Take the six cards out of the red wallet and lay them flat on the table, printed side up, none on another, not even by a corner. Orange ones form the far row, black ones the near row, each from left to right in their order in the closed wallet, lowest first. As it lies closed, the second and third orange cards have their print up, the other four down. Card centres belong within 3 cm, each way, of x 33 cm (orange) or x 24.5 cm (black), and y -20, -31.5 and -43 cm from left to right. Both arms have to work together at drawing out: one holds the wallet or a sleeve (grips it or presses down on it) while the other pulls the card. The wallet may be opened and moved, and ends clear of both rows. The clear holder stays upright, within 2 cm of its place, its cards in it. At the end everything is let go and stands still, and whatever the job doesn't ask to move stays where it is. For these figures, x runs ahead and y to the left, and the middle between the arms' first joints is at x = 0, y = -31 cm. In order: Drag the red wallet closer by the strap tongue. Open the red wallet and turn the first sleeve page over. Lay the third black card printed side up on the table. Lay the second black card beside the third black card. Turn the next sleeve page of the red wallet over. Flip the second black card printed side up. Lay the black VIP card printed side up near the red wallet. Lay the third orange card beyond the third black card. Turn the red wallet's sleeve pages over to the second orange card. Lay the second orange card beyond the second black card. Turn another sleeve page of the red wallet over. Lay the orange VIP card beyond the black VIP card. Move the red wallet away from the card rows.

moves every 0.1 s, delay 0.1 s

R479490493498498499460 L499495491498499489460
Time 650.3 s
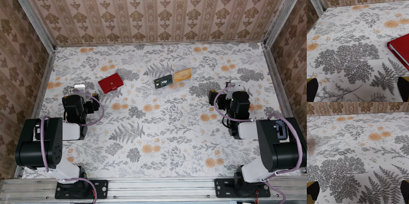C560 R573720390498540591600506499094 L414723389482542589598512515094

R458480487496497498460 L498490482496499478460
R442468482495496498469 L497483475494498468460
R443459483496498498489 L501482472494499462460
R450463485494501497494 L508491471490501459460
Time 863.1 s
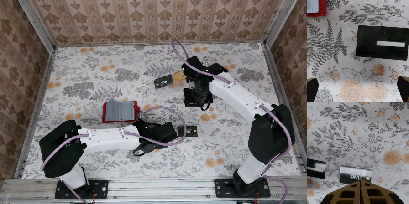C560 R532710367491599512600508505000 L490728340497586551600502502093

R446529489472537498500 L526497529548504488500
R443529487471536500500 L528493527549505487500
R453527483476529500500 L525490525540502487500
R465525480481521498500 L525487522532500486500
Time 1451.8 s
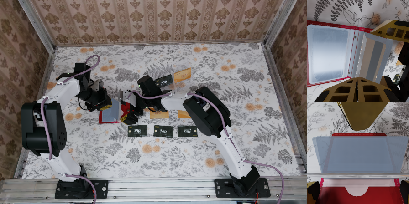C560 R457734375414550497496500600092 L448722375545588511585453524000

L500494504
L500494504
L500494504
R503500500 L493492503504494496500
R505499501 L486491502505488492500
R507497500 L481494500506484488500
R508494502 L479499497506482484500
R510492503 L482506498507482482500
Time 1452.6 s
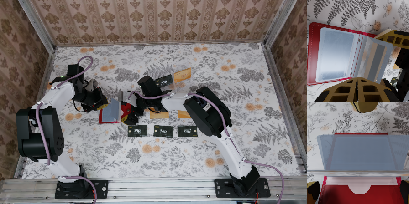C560 R458733374414550496495501600092 L443721375547586521580449531000

R511490504 L485509500509483480500
R512491504 L487510503511485480500
R512491504 L489509506512486481500
R509495503 L495509508512490485500
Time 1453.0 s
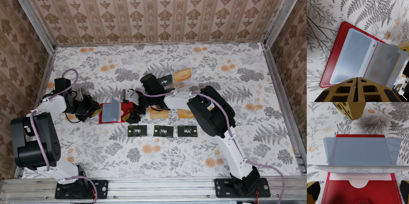C560 R461730375413550496496500600092 L436726372553578534564437543000

R506499502 L500510509511493488500
R504502501 L502510509510495490500
R503504501 L502511508509496491500
R503503501 L501511505506497492500
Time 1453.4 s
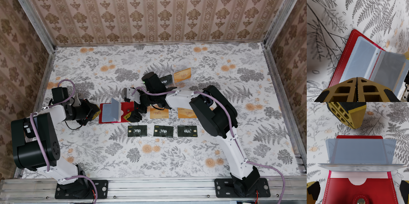C560 R462728375413550496496500600092 L434731373556570545555429543000

R502503502 L501513503504498493500
R502503502 L501512502503499494500
R502502502 L502511500502500494500
R502502502 L502511498501500495500
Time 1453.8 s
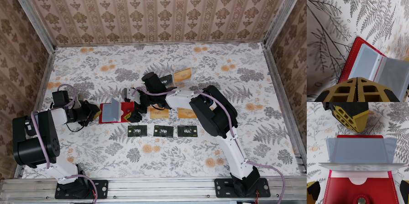C560 R462728375413550496496500600092 L434733375556567549552426542000

R502502502 L503511497500500495500
R502502502 L503513496500501495500
R502502502 L503514496499501495500
R502502502 L503512495499501495500
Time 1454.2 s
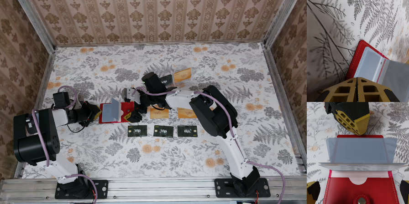C560 R462729375413550496496500600092 L434735375556566550552425541000

R502502502 L503508495499501495500
R501502501 L503506495500501495500
L503506495499501495500
L503506494499501495500
